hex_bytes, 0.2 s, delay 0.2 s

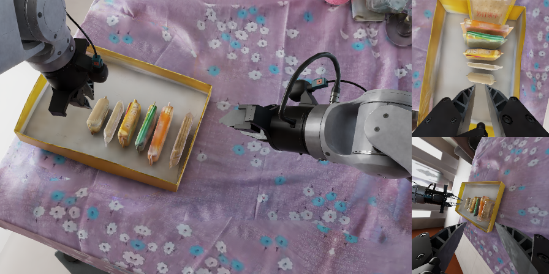R 77 681 306, -68 67 32, 71 71 2, 53. L -185 770 391, 18 98 -2, -17 1 -99, 18. Camera 859, 4 92 39, 100 -4 0

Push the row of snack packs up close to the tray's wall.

80080080080080080057B7F48037FD7EF80085AC9E
